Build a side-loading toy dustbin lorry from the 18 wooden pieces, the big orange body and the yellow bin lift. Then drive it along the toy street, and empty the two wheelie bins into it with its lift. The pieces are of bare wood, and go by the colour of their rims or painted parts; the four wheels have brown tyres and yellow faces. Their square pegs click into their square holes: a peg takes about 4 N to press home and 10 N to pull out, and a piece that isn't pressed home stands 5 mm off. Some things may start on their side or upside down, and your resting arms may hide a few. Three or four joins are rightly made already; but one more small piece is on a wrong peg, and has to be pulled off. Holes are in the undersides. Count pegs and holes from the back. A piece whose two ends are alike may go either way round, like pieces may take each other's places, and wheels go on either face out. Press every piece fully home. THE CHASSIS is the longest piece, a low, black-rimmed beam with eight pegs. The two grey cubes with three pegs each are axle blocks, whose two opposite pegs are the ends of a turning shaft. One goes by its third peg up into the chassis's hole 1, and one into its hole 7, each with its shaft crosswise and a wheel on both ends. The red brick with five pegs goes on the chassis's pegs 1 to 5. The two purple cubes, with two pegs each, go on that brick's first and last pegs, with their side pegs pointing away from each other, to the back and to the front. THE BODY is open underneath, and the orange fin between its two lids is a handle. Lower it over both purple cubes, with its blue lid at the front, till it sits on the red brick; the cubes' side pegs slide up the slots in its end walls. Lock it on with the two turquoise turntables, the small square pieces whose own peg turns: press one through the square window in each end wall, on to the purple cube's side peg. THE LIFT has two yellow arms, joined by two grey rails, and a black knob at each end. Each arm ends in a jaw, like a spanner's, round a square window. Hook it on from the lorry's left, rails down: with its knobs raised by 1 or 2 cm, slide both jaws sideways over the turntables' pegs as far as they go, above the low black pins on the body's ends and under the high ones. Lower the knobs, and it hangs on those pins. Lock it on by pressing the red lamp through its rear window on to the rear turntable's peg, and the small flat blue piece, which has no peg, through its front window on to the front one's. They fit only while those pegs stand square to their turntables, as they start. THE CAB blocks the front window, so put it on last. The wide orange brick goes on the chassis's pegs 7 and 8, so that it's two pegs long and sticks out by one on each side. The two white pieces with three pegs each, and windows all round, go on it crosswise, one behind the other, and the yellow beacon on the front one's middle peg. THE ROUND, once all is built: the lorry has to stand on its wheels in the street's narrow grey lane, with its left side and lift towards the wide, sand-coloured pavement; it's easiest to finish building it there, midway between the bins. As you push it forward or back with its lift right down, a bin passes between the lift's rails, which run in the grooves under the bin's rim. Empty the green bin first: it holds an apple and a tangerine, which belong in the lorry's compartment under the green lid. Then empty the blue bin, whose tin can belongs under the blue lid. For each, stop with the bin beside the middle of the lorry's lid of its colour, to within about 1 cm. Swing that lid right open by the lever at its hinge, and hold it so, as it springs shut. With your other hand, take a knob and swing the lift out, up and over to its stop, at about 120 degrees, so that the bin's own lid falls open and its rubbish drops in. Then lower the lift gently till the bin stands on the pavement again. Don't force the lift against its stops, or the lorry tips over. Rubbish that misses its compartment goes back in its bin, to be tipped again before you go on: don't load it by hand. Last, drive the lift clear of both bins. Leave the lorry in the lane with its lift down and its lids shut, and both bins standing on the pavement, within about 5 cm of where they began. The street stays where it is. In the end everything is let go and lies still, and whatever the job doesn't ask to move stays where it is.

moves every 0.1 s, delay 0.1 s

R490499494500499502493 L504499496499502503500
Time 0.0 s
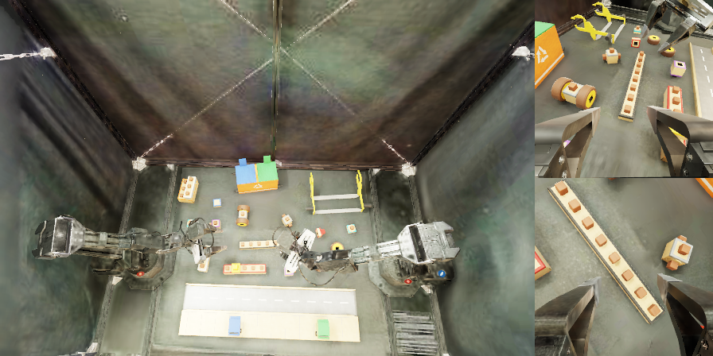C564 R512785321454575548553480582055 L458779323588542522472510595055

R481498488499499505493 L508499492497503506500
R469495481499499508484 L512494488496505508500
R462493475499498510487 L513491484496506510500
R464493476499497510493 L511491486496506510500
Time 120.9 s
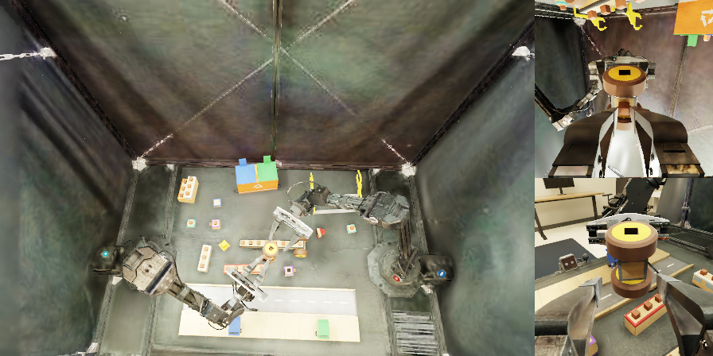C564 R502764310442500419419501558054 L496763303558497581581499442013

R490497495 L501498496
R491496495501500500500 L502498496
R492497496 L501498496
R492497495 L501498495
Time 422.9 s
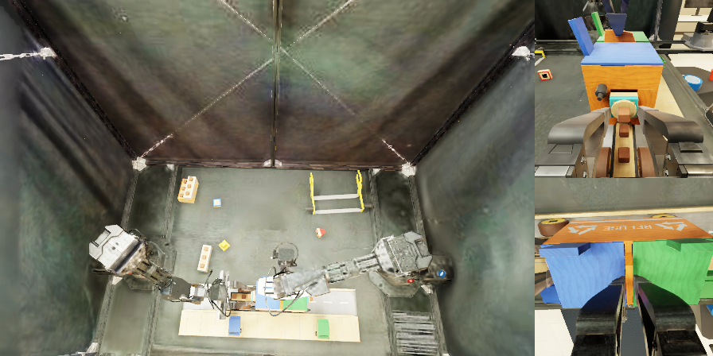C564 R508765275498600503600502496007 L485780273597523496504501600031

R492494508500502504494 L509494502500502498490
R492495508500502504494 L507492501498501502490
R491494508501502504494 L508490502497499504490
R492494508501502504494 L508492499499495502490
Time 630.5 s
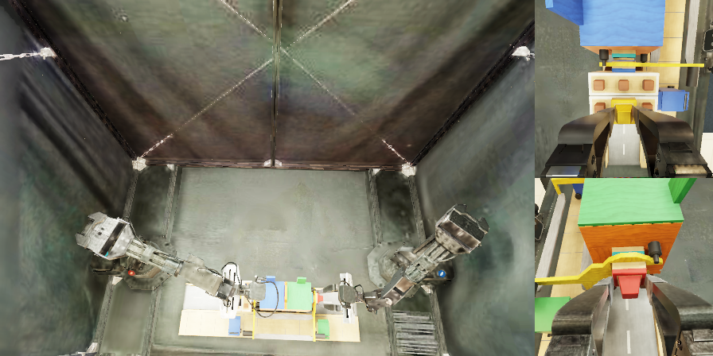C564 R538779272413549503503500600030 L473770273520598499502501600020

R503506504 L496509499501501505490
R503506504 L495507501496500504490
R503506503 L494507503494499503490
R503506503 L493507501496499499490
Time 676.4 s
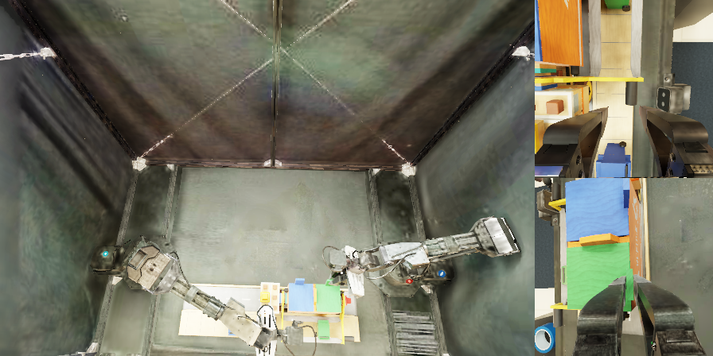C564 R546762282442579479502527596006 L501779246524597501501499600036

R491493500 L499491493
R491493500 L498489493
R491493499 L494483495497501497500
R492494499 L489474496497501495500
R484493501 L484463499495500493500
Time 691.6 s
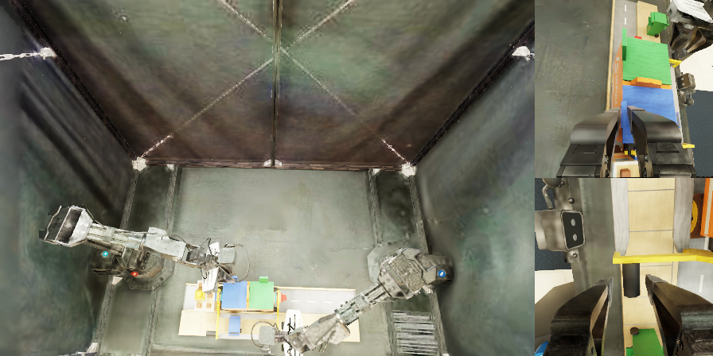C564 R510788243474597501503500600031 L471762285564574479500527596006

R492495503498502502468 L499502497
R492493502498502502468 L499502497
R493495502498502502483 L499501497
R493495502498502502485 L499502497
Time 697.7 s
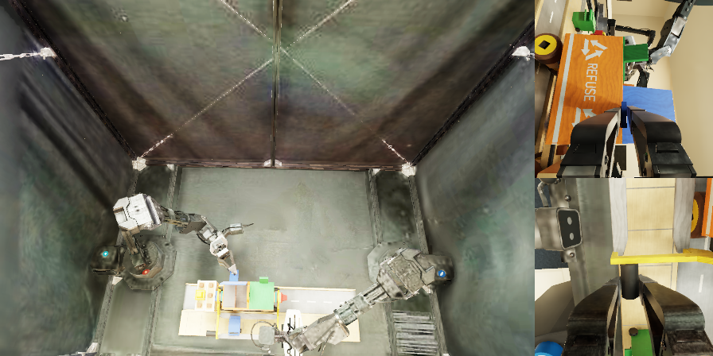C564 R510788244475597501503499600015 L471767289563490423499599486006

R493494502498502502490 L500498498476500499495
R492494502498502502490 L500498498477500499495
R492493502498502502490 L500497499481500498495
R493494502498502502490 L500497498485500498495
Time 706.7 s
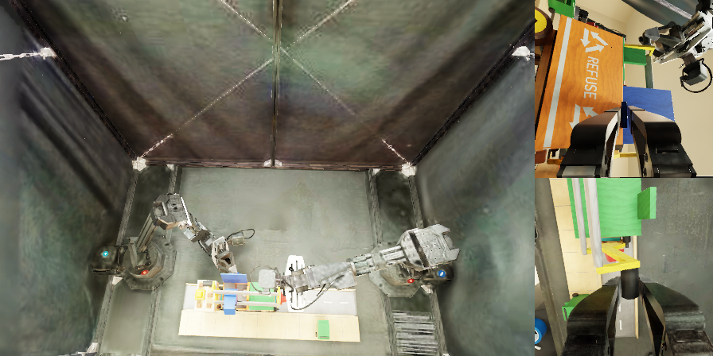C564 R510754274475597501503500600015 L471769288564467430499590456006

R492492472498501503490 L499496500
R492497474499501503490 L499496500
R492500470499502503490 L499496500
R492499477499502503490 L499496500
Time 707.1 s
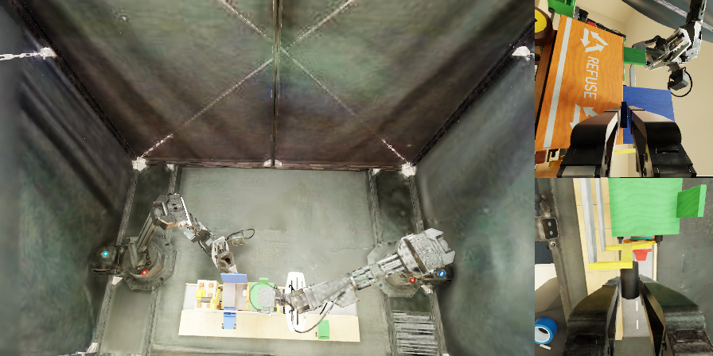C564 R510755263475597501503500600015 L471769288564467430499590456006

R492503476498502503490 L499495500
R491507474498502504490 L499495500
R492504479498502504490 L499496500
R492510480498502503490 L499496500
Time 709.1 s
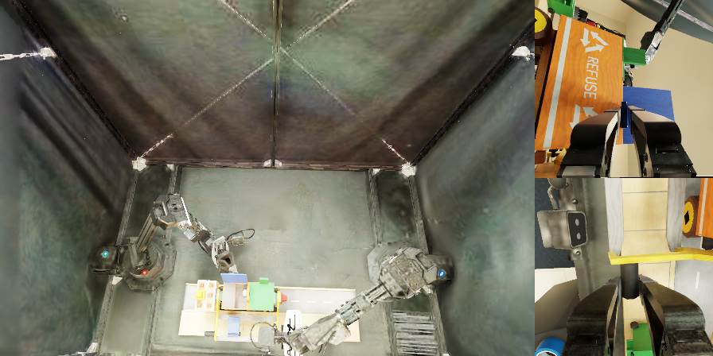C564 R510784243474597501503500600015 L471769288564467431499590456006

R493504503499502502490 L499497500
R493504504499502502490 L499496500
R494503503498502502490 L499497500
R493499503498502502490 L499497500
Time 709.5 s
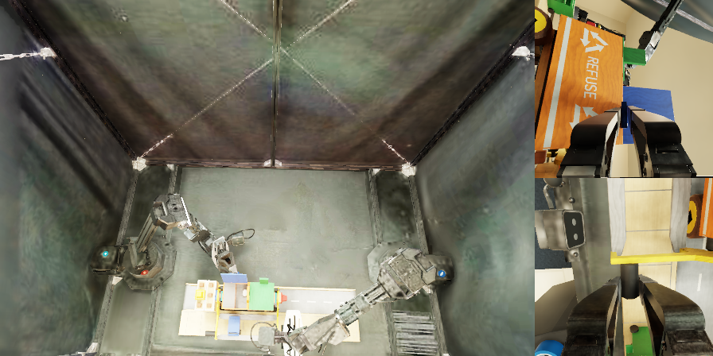C564 R510787243474597501503500600015 L471769288564466431499590456006

R493496503498502502490 L499497499
R493496502498502502490 L499496500
R493496502498502502490 L499496500
R494495503498502502490 L499496501
R494496501498502502490 L499496500
R493495502498502502490 L499496500
R493495502498502502490 L499496500
R493494502498502502490 L499497500
R493495502499502502490 L499496500
R494496503499502502490 L499496500
R493495502498502502490 L499497500
R493494501498502502490 L500497500
R493495503498502502490 L499498501
R493494501498502502490 L499498500
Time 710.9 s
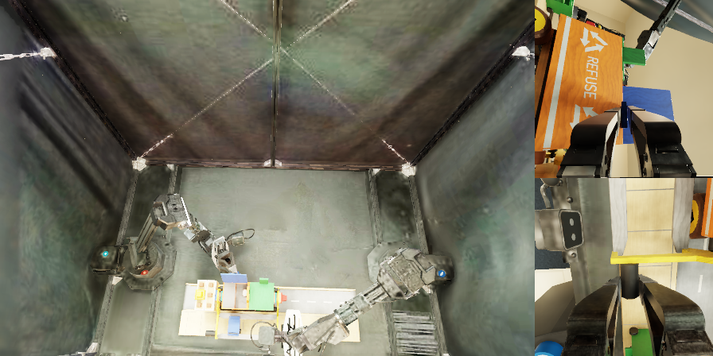C564 R510787243474597501503500600015 L471768288563466431499589455006

R493494502498502502490 L499498500
R493494501498502502490 L500498500
R493495502498502502490
R493495503498502502490
R492493501498502503490
R493494503498503502490 L499498501
R494495502498502502490
R493494501498502502490
R493494501498502502490 L500498500
R494495502498502502490
R494496501498502502490 L499500500
R494498503498502502490 L499501500
R494498503498502502490
R493497503498502502490
R493496503499502502521 L499500501503500500495
R493495502498502502521 L498498501507500500495
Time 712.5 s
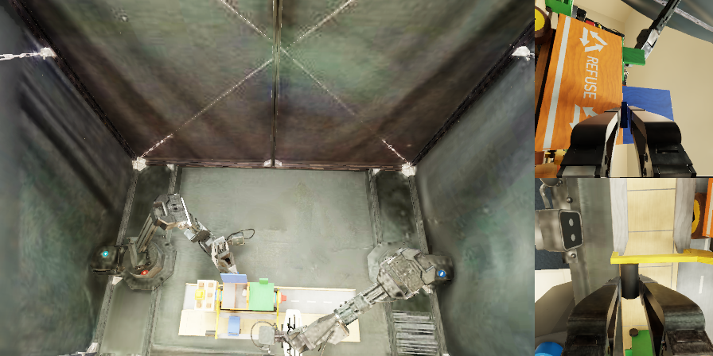C564 R510788243474597501503500600019 L471768288563466430499589455006

R494496502498502502516 L499497502513500500495
R494496501498502501500 L500496505517499500495
R494495501498503502500 L500497505520498500495
R493495502498502502500 L501498505521498501495
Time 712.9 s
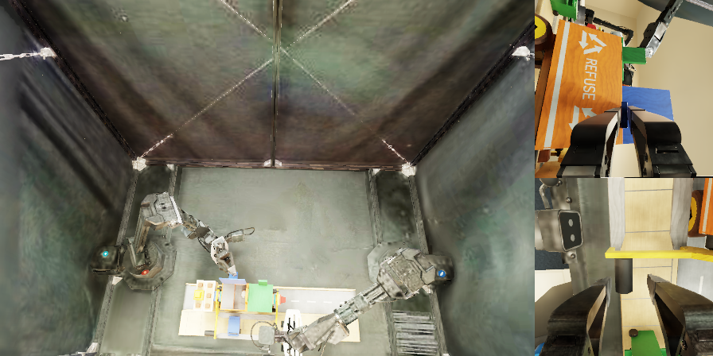C564 R510788244474597501503500600035 L471767288562478424500596472006

R495483499498501502500 L502498506522497501495
R495469497497501503500 L502498506521497500495
R498456496497501504500 L503497505521498500495
R501449497496501505500 L504496504522498499495
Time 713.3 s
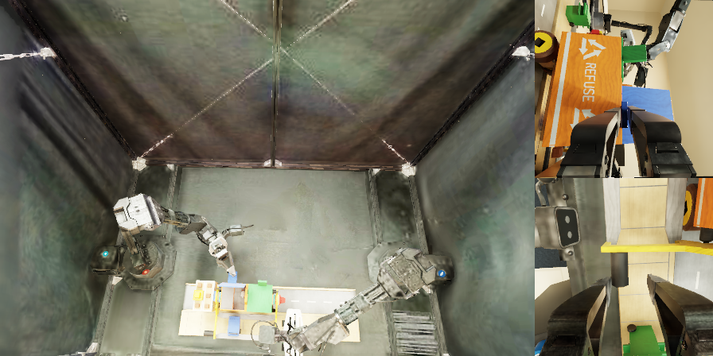C564 R511784244475597502504499600035 L470765287561497421501600497006

R511450499497501504500 L505497505521497499495
R518453502497501504500 L506497506520497499495
R516463501497500503500 L507497505515497499495
R520468503497501502500 L507497504514498500495
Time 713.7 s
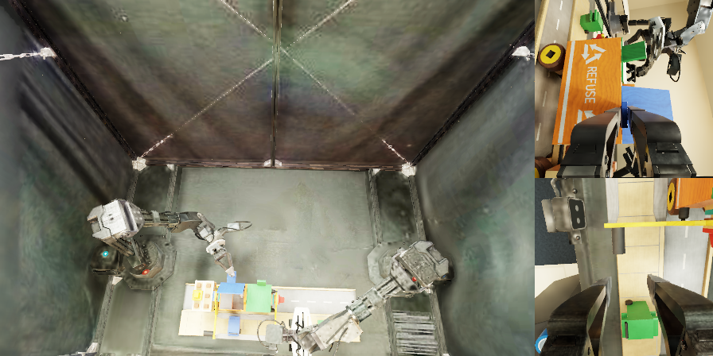C564 R517771245474597501503499600035 L469764287562514423502598519006

R524469504 L508497505515497499495
R523468505498501503500 L508497504514497499495
R525467503498501503500 L508497504515497499495
R525469504 L509497504515497499495
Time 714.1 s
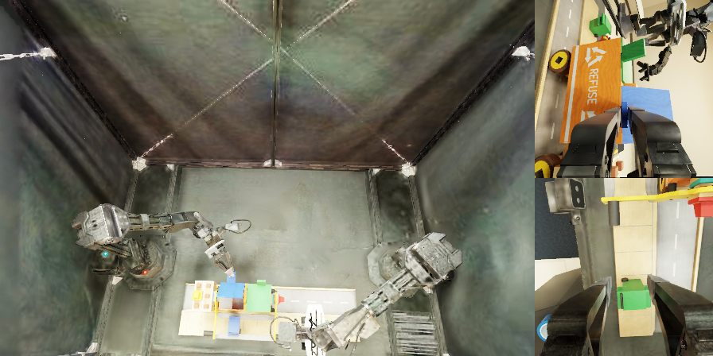C564 R526763246474597502503499600035 L469763287562526426502594535006

R523471504498501502500 L508498504514498500495
R519476504 L508498504516498499495
R515480503 L508497504517497499495
R510482502498501502500 L509497503515497499495
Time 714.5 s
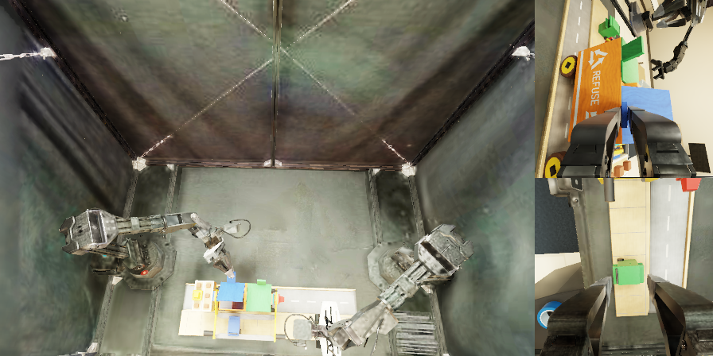C564 R534756248474597502503499600035 L469763287562539432502586551006

R504487501 L509497503516497499495
R500492500 L509497503519497499495
R498495500 L509496502521497499495
R498495500 L509496501522498499495
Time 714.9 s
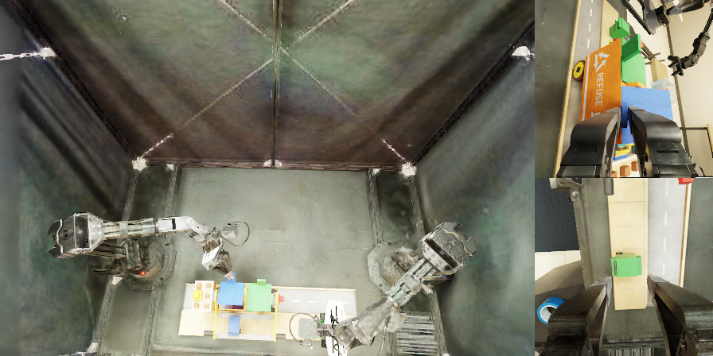C564 R536754248474596501503499600035 L469762286563552442502574567006

R498496499 L509497501522498498495
R498495499 L509497500522498498495
R498497500 L510496499522498497495
R498497499 L509495499522499497495
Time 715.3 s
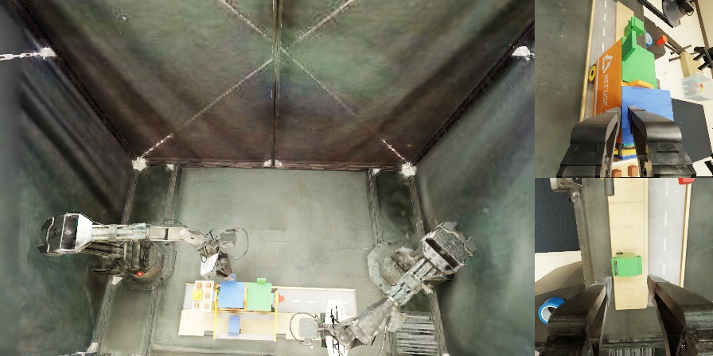C564 R536754248474596501503500600035 L469761285563565457501555584006

R497496499 L510495499522499496495
R498496499 L510495497521500496495
R497496500 L511496496517501496495
R497495500 L511495496514501496495
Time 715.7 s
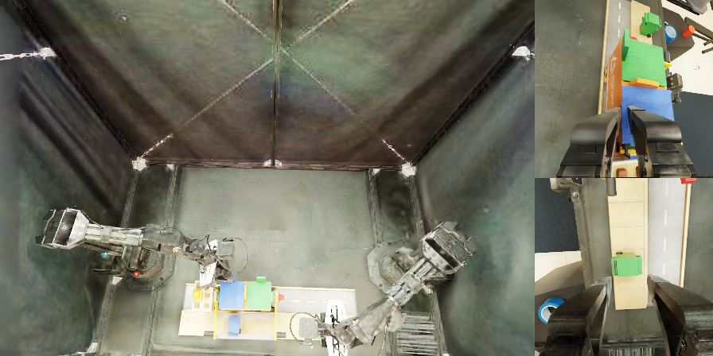C564 R536754248474596501503500600035 L469762285563573474501534594006

R497496499 L511496497508501496495
R497495499 L511496498504501496495
R497497500 L511497498501500497495
R497497499 L511497499501500497495
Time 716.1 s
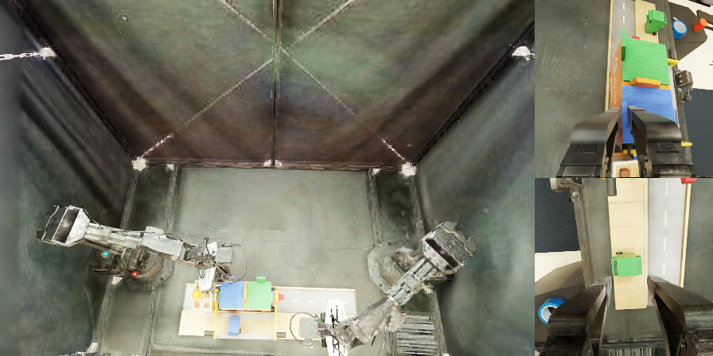C564 R536754248474596501503500600035 L469761285563574478501527596006

R497496499 L511496498501500497495
R497496499 L510497498
R498496498 L510497498
R497496500 L510497498
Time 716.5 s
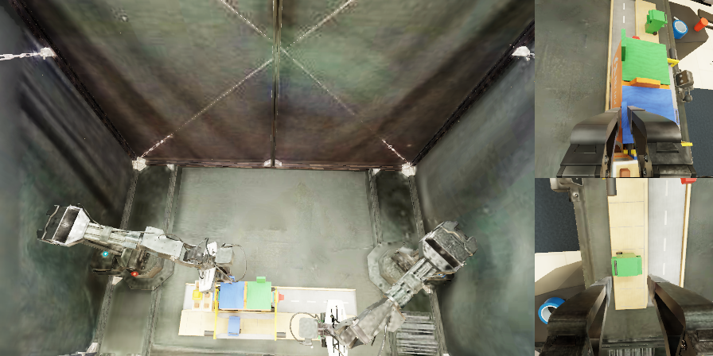C564 R536754248474596501503500600035 L469761285563574478501527596006

R498496499 L511496497500500497495
R497496499 L511496497500500497495
R497496499 L510497497
R497496500 L511496498500500497495
R497496499 L511496498500500497495
R498497499 L511496498500500497495
R498497499 L511496498500500497495
R498496500 L511497498500500497495
R498497499 L510497498
R498497499 L511496498500500497495
R497496500 L511497498500500497495
R498497499 L511496498500500497495
R497496500 L511497498
R497496500 L511497498500500497495
R498497499 L511496498500500497495
R498497500 L511496498500500497495
R497497500 L511496498500500497495
R498497499 L522496499500499497495
R498497500 L531497499
R498496499 L540497500500499497495
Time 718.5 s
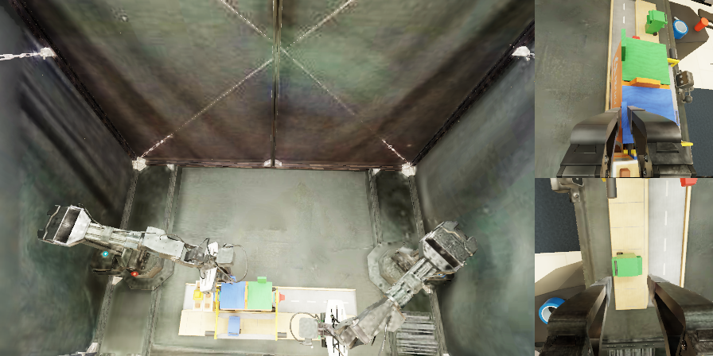C564 R536754248473596501504500600035 L472761284563575479502526596006

R497496500 L543497500499499497495
R498497499 L544496500499499496495
R498497499 L544496499500499496495
R498497500 L545495500500499496495
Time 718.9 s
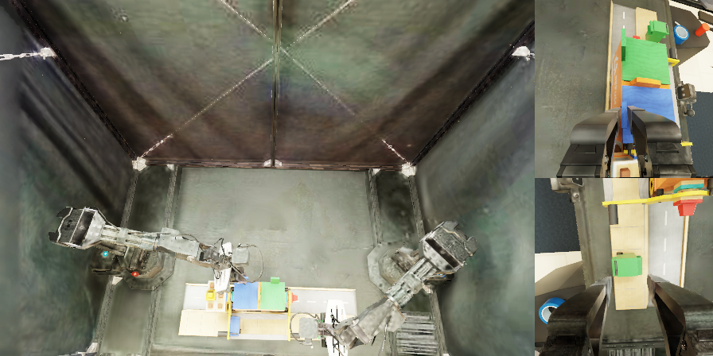C564 R536754248473596501504500600035 L483762284563575478501527596006

R498497499 L545494499500500496495
R498497500 L543495500500499496495
R498498499 L540494500500499496495
R498497499 L530495501500499496495
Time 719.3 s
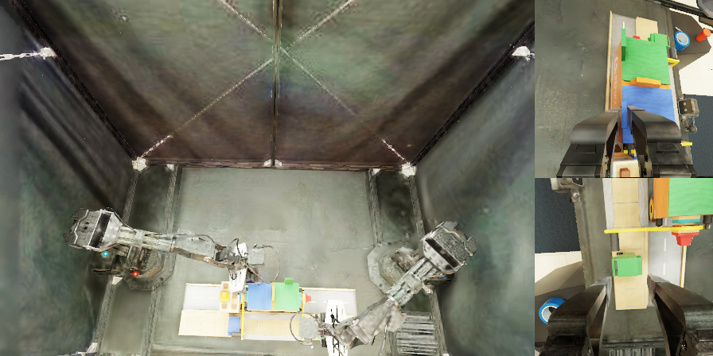C564 R536754248473596501504500600035 L494761284563575478502527596006

R498496499 L520495501500499496495
R498497499 L514495501500499495527
R497497500 L512495501500499496527
R497496500 L512495501500499496520
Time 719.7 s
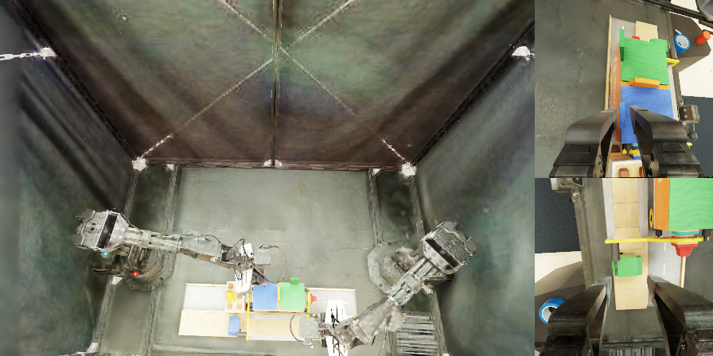C564 R536754248473596501504500600035 L496761284563574478501527596028

R498497500 L511496501500499496500
R498497499 L511495501500499496500
R498497499 L512496501501499496500
R498497499 L512496502501499496500
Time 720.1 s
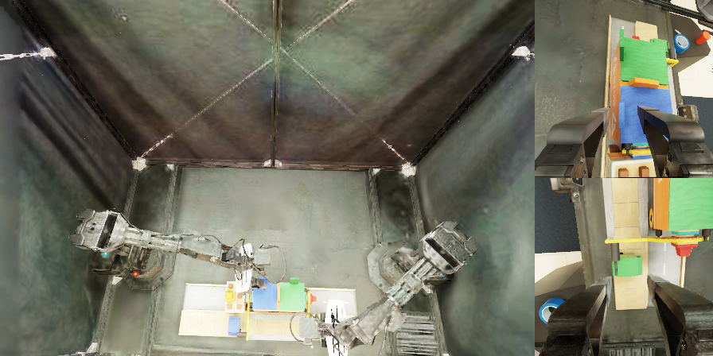C564 R536754248473596501504500600035 L496761284563575478501527596032

R497497500 L505486503501499496500
R498497500 L499474505500499495500
R497497500 L492464506500499495500
R498497499 L489460508500499495500
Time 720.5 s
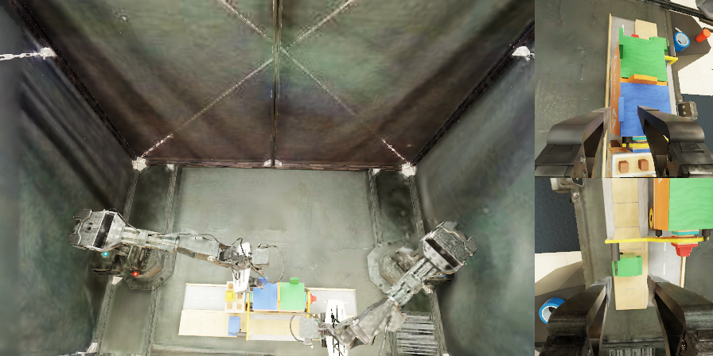C564 R536754248473596501504500600035 L492757284562575478502527596032

R497497499 L484461511500498496500
R497497500 L479462513500498496500
R498497499 L481466512500498496500
R497497499 L485471511500498496500
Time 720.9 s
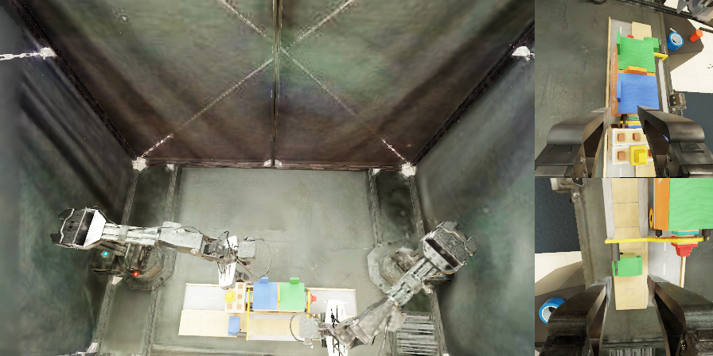C564 R536754248473596501504500600035 L482745287562575477503527596032

R498497499 L495483507500498497500
R497497500 L503492505500498497500
R497497499 L508496504500498497500
R498497500 L510497504500498497500
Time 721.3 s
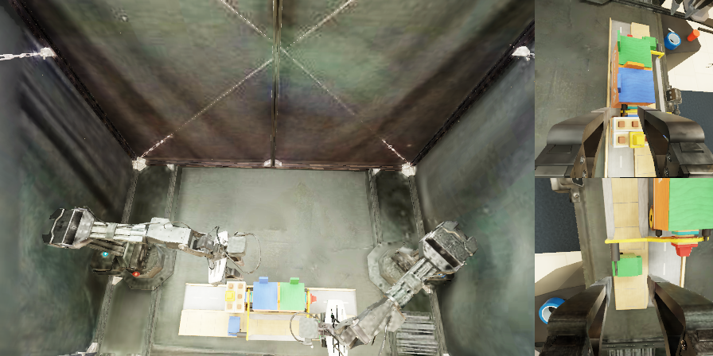C564 R536754248473596501504500600035 L479742288562575478503527596032

R498497499 L510498504500498497500
R498498500 L510497504500498496500
R498497500 L510496504500498496500
R498498499 L510496503500498497500
R498496499 L510497503499498497500
R498497499 L510496503500499496500
R498497500 L510497504500498497500
R498497499 L511497504500498497500
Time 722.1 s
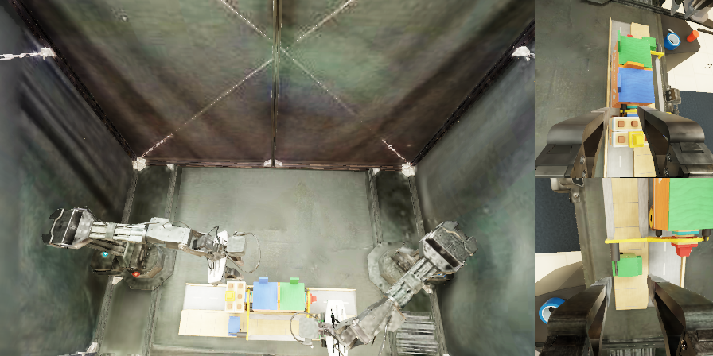C564 R536754248473596501504500600035 L478742288562575477502527596032

R498497500 L510497503500498496500
R498497499 L511497503500498496500
R497497500 L511497503500498496500
R498498500 L510498503500499497500
R498497500 L509498503
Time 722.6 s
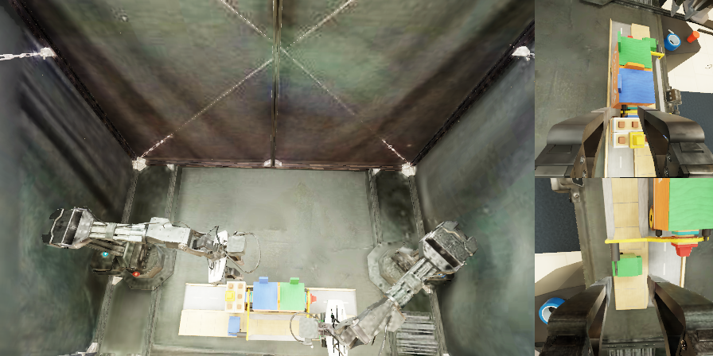C564 R536754248473596501504500600035 L479742288563575478502527596032

R498496499 L510498504500498497500
R498497499 L510498503500498497500
R498497500 L510497503500499497500
R497496500 L509498503500499497500
R498497499 L510497503500499497500
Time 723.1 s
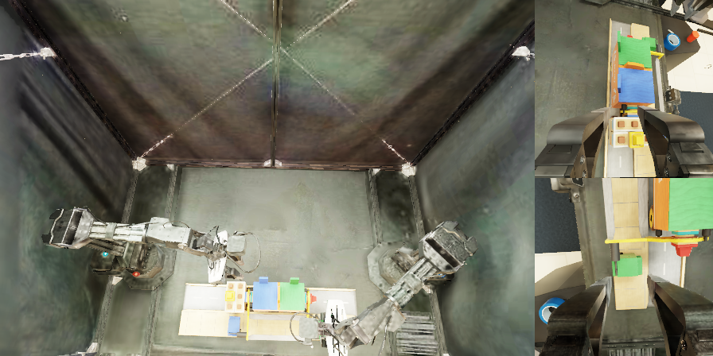C564 R536754248473596501504500600035 L479742288562575477502527596032

R498497500 L510498503500498497500
R498496499 L510497504501498497500
R498497500 L510496503501498496500
R498497500 L511497502500499497500
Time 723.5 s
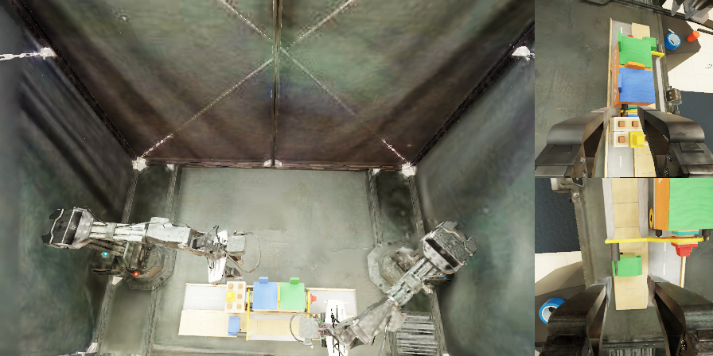C564 R536754248473596501504500600035 L479742288562575478502527596032

R497496500 L511497502500499496500
R497497499 L510496502500499496500
R498496499 L510496503500499496500
R497497500 L510497502501499497500
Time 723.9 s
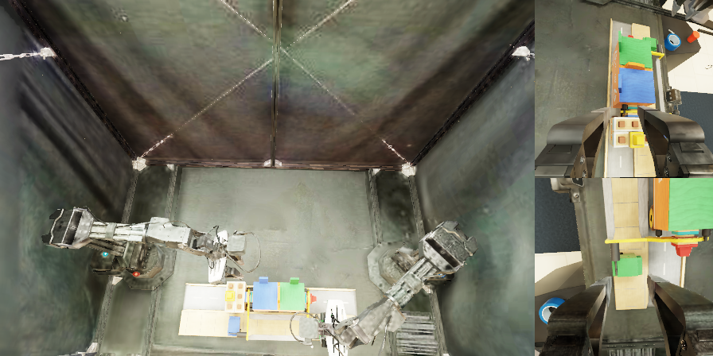C564 R536754248473596501504500600035 L479742288563575477502527596032

R498497499 L510497502500499497500
R498497500 L510496503500498497500
R498496500 L510497502500499497500
R497497500 L510497502500499496500
R498497500 L511495502500499496500
R497497499 L511497503500499497500
R498497499 L511497503500499497500
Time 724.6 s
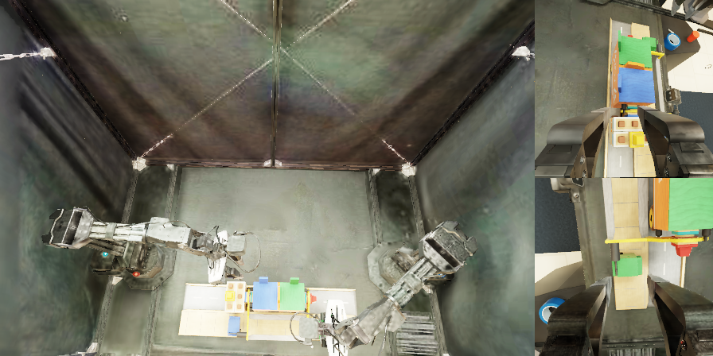C564 R536754248473596501504500600035 L478742288562575477502527596032

R498497499 L511497503501498496500
R497496500 L511497503501498496500
R497497500 L511496503500499496500
R498497500 L510496501500499497500
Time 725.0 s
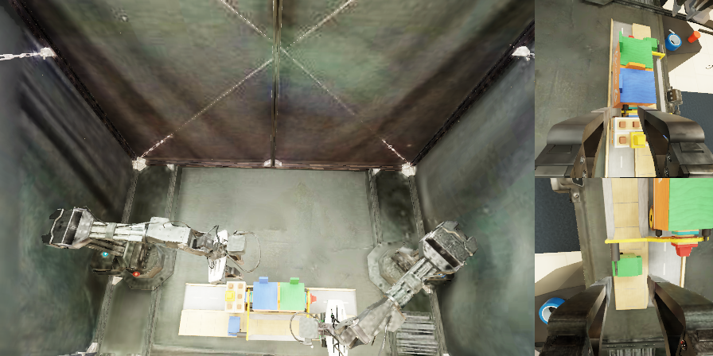C564 R536754248473596501504500600035 L479742288563575478502527596032

R498497499 L510498502500499497500
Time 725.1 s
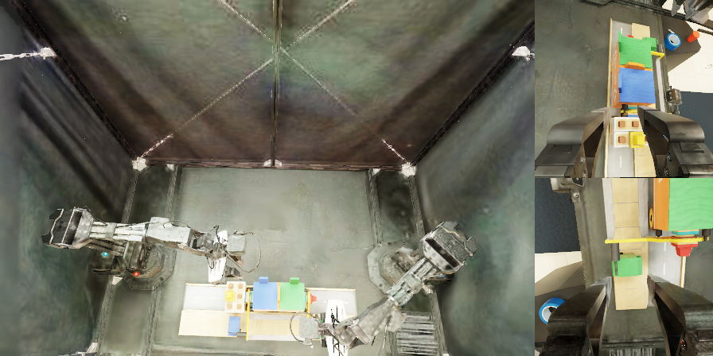C564 R536754248473596501504500600035 L479742288563575478502527596032

done
